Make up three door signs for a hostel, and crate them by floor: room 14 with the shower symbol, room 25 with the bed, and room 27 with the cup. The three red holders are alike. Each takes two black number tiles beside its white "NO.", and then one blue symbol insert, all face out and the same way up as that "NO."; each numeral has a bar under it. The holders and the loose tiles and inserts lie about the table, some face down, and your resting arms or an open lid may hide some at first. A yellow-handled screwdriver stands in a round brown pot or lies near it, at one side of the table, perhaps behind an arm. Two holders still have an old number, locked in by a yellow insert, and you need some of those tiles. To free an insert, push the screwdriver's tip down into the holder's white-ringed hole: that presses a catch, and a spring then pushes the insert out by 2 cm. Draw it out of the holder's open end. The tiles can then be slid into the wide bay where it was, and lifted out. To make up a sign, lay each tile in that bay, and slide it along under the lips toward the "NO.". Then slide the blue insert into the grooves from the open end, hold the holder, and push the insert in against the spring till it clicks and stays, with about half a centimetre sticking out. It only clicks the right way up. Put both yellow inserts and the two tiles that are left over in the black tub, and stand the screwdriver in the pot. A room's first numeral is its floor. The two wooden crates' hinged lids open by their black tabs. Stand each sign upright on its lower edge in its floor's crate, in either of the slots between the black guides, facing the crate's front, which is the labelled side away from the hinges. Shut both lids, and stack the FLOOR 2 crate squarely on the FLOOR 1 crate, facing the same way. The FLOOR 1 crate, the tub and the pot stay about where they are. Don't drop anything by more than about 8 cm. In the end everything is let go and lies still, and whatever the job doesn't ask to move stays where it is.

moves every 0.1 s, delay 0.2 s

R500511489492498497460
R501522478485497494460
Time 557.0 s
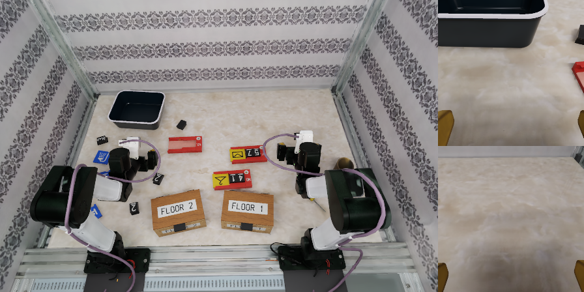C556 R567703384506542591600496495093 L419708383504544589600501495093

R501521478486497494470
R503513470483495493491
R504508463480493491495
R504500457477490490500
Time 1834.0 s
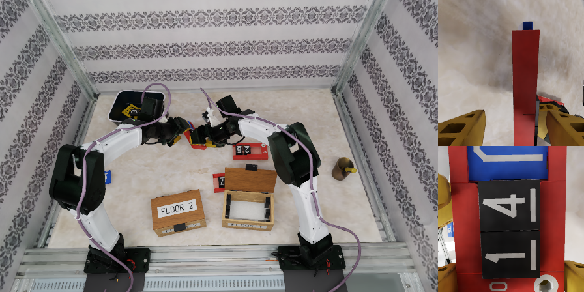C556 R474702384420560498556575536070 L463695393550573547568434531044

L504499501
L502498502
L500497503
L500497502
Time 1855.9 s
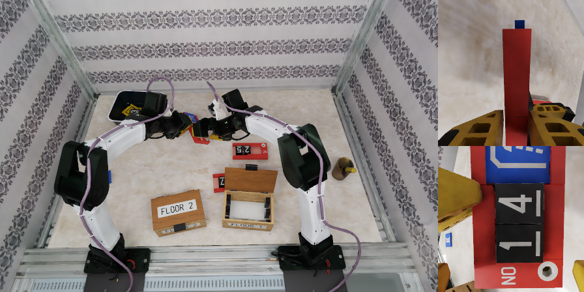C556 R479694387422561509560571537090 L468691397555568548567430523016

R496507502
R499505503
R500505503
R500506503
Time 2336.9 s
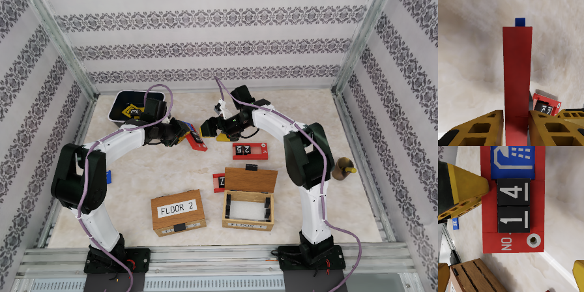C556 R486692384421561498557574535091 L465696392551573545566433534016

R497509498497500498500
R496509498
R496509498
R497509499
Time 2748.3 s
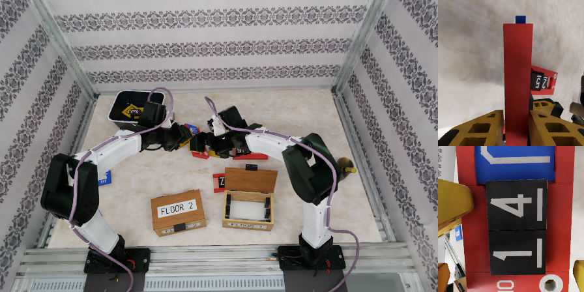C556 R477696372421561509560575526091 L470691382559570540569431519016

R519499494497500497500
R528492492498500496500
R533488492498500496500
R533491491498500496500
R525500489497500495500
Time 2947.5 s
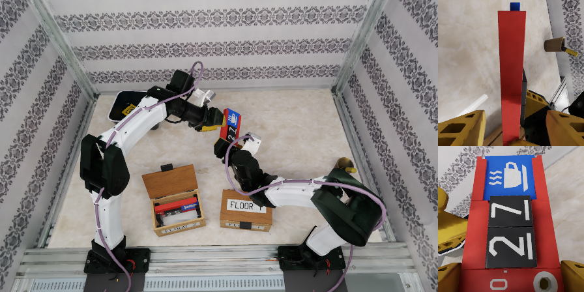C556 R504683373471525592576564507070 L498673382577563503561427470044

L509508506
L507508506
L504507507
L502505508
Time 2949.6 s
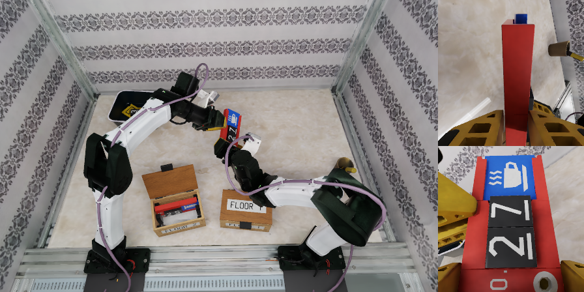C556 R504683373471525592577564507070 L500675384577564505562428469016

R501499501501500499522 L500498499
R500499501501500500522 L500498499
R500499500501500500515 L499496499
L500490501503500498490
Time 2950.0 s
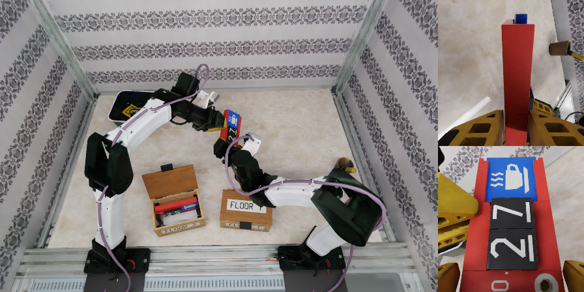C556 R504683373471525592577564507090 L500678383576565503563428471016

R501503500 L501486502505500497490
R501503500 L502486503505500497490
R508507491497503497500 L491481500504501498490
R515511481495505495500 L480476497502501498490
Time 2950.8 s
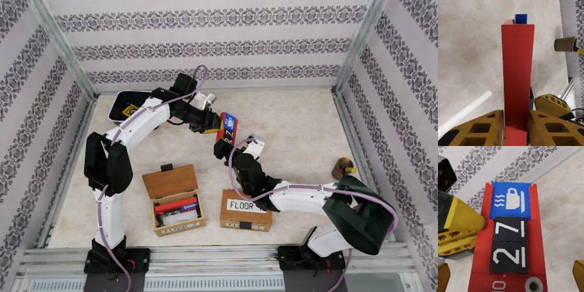C556 R507679367474524594577564505090 L494674383575566504565429471016

R543530473484511489500 L476483452498503498490
R550532477483513489500 L480494446497503499490
R538532482485510489500 L486497461497502499490
R537533488485509490500 L486498463499503500490
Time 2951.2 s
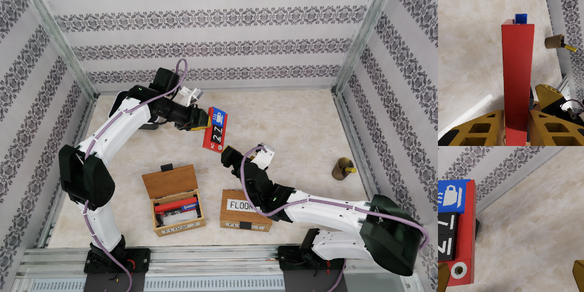C556 R514678359479529593577563497090 L487665374576565507564429469016

R539533493485509491500 L484500462500504501490
R543529495485509492500 L480504453499505503490
R536525494487507494500 L483503459500504503490
R536528493485506495500 L483504462502507507490
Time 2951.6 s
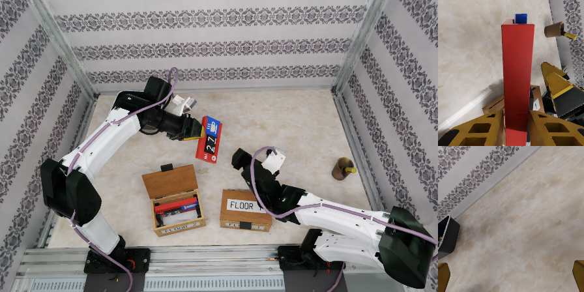C556 R526680357491538592578560483090 L482664362575566506564430468016

R539531493483507495500 L483508463504510511490
R542531493483508495500 L482513464504512514490
R542530493483509496500 L481513463505513515490
R542530493482508497500 L480512464506513516490
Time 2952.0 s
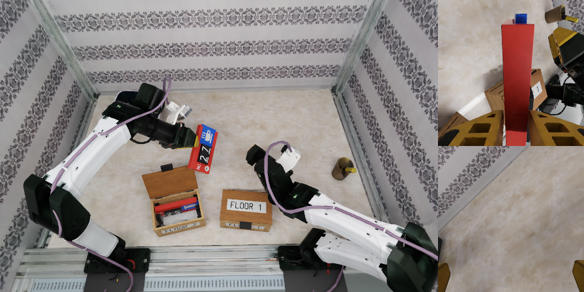C556 R536681358500543590577558473090 L479662355573568505565434462016

R541529493482508498500 L481510466507513516490
R540525493484509499500 L480509466507514516490
R538521494485509499500 L480509467507514516490
R536518496486508500500 L480508469507514515490
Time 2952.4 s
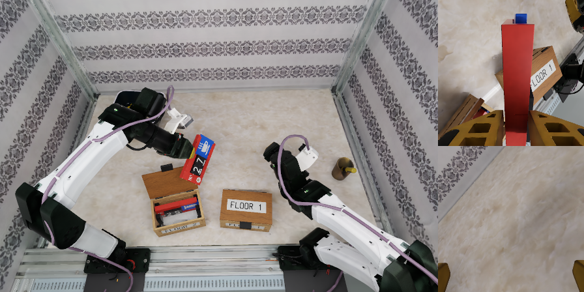C556 R553685359514552584571554455090 L475662345563577501566447447016

R531514497488508500500 L479506467508516516490
R525510498490506500500 L477505464509518518490
R512508498491502500500 L475505462510519519490
R505509497492500500500 L474504462510520520490
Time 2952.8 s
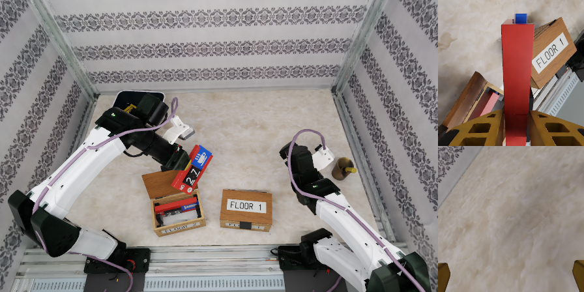C556 R564688360524557579564552443090 L473663338555584500564458435016

R498510496492498500500 L472504464511520520490
R497510496492498500500 L472504465510520520490
R497510496492498500500 L474504468511521519490
R497509496493498500500 L475503471512521518490
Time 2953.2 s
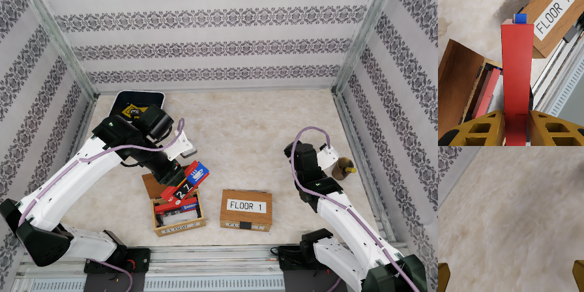C556 R567687360526557578562551441090 L469663326540592499551476418016

R498508497494498500500 L481512481513521517490
R499506497496499500500 L485521490513521516490
R499503498 L487529496510517515490
L488534499506513514490
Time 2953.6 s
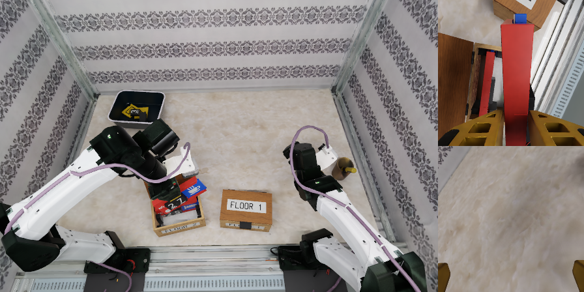C556 R567689359525561575563548439090 L467663318531595501535490407016

L491529501505509511490
L493522502504506508490
L492520502503504507490
L491519501502502506490
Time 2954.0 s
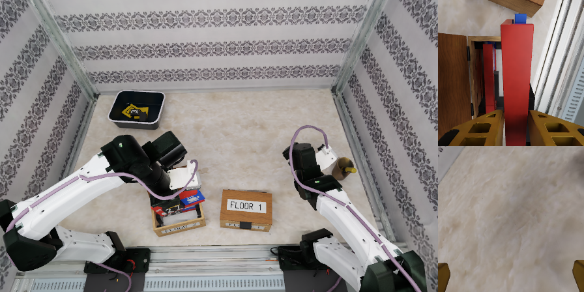C556 R566690359525563574564547439090 L466670317522598502523497403016

L490520500501501506490
L489519499501501506490
L489518499501501505490
L489517498501500505490
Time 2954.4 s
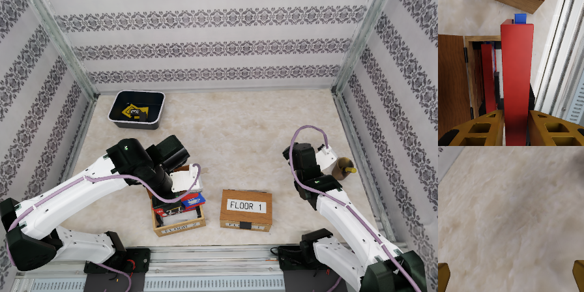C556 R566690359525563574564547439090 L466674317520598502522497402016

L489514498501500505490
L490511499501500505490
L490509499502500505490
L490509499501500505490
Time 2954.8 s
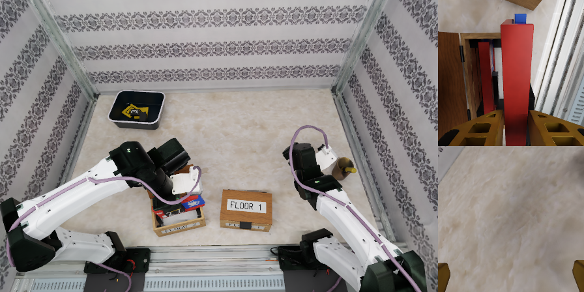C556 R566690359525563574564547439090 L466676317520598501522497402016

L490509499501500505490
L489509499501500505490
L490507499501500504490
L493504499501500503490
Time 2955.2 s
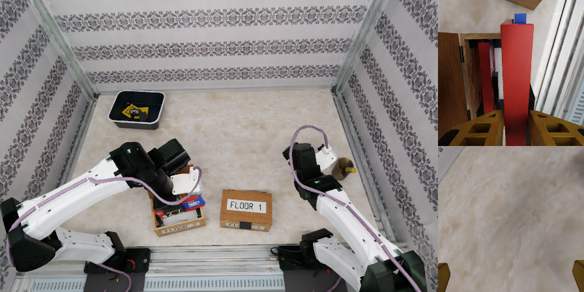C556 R566690359525563574564547439090 L465677316519598501521497402016

L496501499
L498501499
L498501499
L498501499
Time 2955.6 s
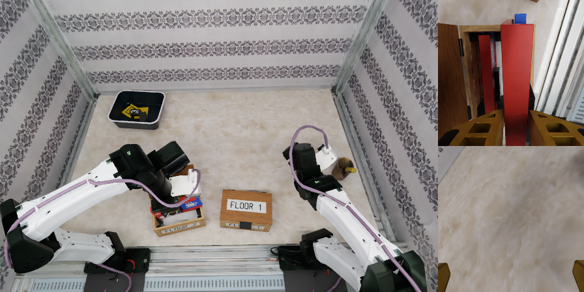C556 R566690359525563574564547439090 L464677316517598503522499402016

L499501499
L499501499
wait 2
L498507500
L498513502500499500490
L497518503
L500516505502498498490
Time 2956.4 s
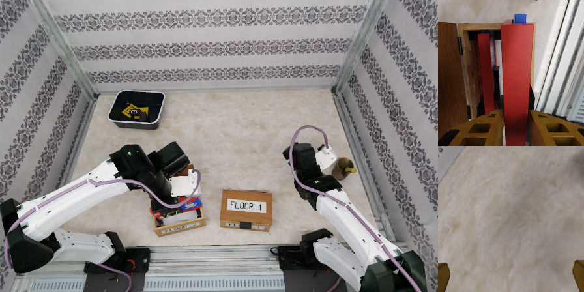C556 R566690359525563574564547439090 L462680315515599501521498402016

L504511507503498496490
L502505507503498496490
L500502507503498496490
L497500506503498496490
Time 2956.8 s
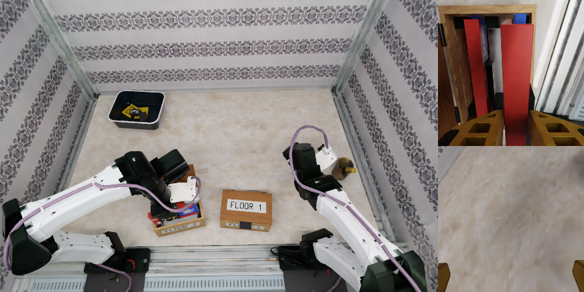C556 R567690359525563574564547439090 L461685315513599500521497402016

L495500504502499497490
L494499503
L492499502
L494500502
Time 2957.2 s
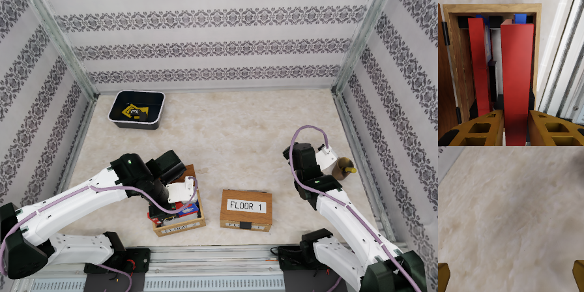C556 R567690359525562574563547439090 L460685315516599502522499402016

L495500501
L496501501
L496501501
L496501501
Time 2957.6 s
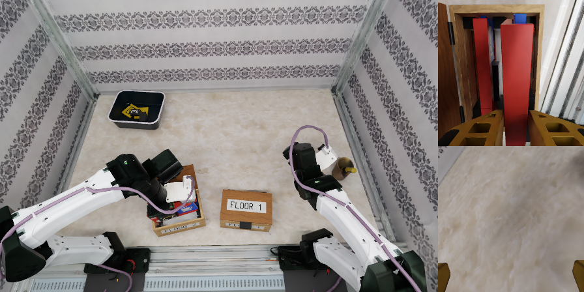C556 R567690359525562574563547439090 L459685316517598504522500402016

L496501501
L496501500
L497501499
L498501499
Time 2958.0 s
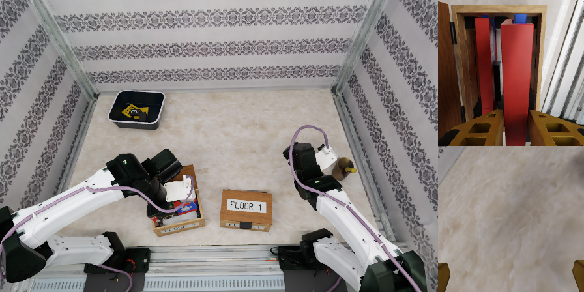C556 R567690359525562574563547439090 L459685316517598504522500403016

L498501499
L498501499
L498501498
L499501498
L499501498
L499501498
L499501498
L499501498
L499501498
L500503498499500503490
L502505498499501504490
L502506499499501505490
L503508499498501506490
L504508500498501507490
L503506501499500505490
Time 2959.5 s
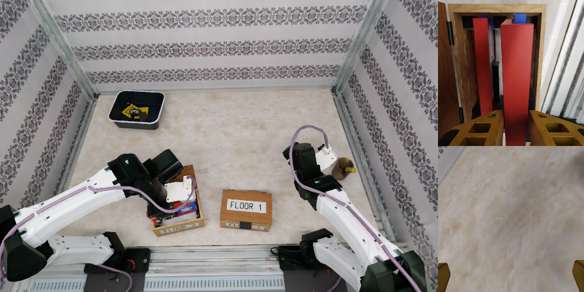C556 R567690359525562574563547439090 L459686316516599503521499402016

L502503502500499504490
L501500503
L501499503
L501499503
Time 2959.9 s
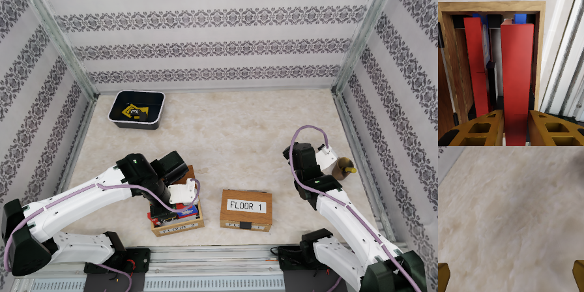C556 R567690359525562574563547439090 L460688315512599500520498402016

L502499503
L502499503
L502498502
L502496502
L502496502
L502496502
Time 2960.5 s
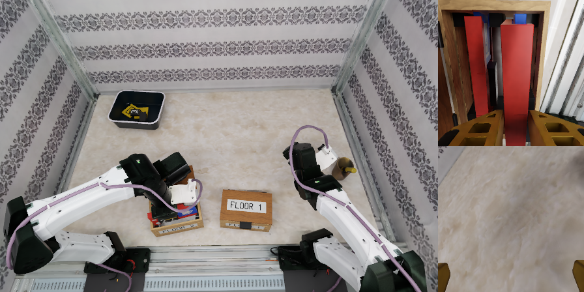C556 R567690359525562574563547439090 L459689315509600500521498402016

L502497501
L502498501
L502499501
L502499501
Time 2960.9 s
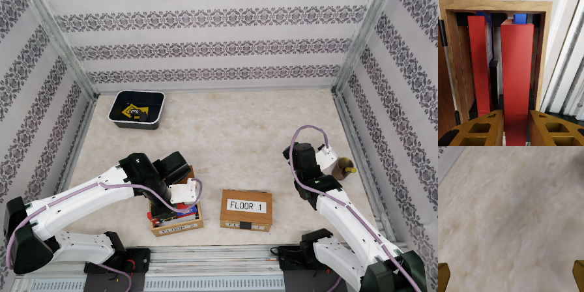C556 R567690359525562574563547439090 L459688316509600501522499402016

L503502501
L504505502501501498490
L504505502
L503508501
L503511501
L502511501
L502510501
L502508501
L502508500
L502508500
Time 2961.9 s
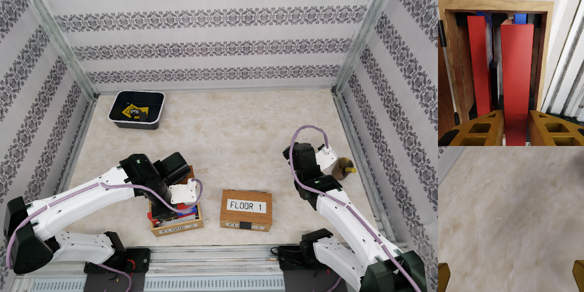C556 R567690359525562574563547439090 L459689316509600501522499402016

L502508500
L502505500
L502502500
hold
L502499500
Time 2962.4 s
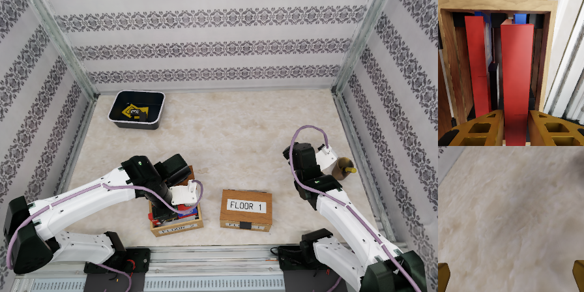C556 R567690359525562574563547439090 L459691316509600501522499402016

hold
hold
hold
L502503501499500503490
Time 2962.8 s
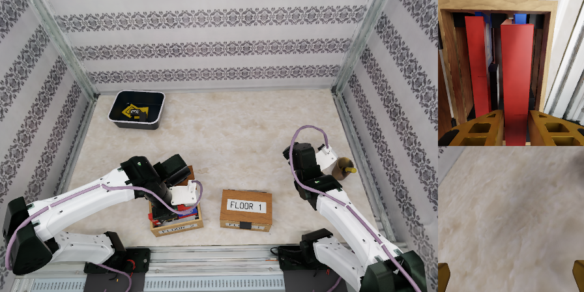C556 R567690359525562574563547439091 L459691316510600502522499402016

L503507502499499505490
L507511503499499507490
L510514505499499507490
L511516505499498505490
L510515505500498503490
L509515505500498502490
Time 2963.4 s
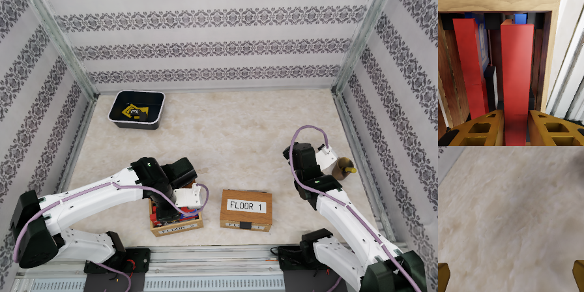C556 R567690359525562574563547439091 L461695316504600500519499402016

L508513504
L506513504
L504513503500497500490
L503513503500497500490
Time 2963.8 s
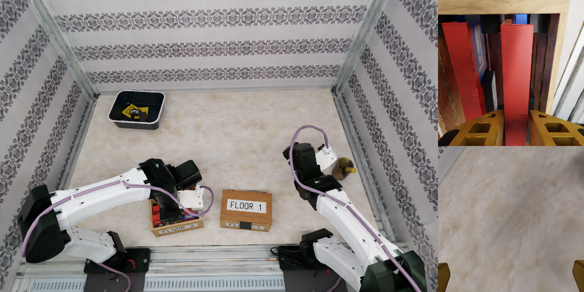C556 R567690359525562574563547439091 L461698316500600499519499402016

L502513502499497501490
L501513502499497501490
L501511502499497502490
L501509502499497502490
